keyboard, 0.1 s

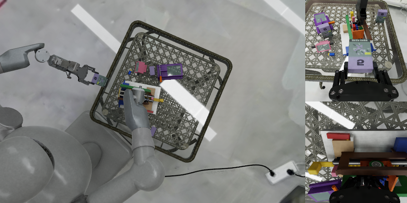R -65 1398 155, 1 99 10, -98 0 19, 5. L -298 1307 252, 82 49 -30, -35 1 -94, 50. Camera 1491, 0 99 10, 100 0 0

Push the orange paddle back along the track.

R> d1 x5 L> x43
